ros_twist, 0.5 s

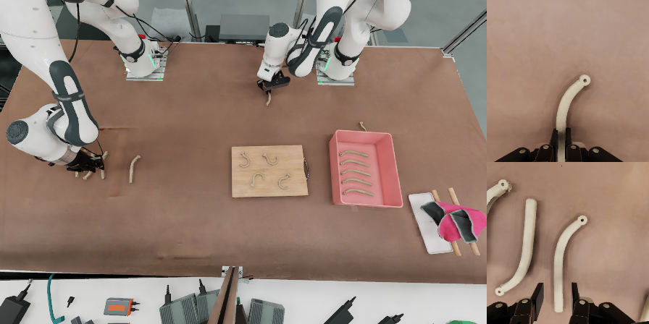R 580 -616 41, 0 0 -100, -32 95 -1, 35. L 142 150 18, 1 -1 -100, 28 -96 1, 11. Camera 839 27 932, -32 0 -95, -1 100 0

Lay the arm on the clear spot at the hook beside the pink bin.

right_twist: {linear: {x: 0.000, y: 0.000, z: 0.000}, angular: {x: 0.00, y: 0.00, z: 0.00}}
right_gripper: {position: 0.035}
left_twist: {linear: {x: 0.049, y: 0.055, z: 0.067}, angular: {x: 0.02, y: 0.01, z: 0.23}}
left_gripper: {position: 0.000}
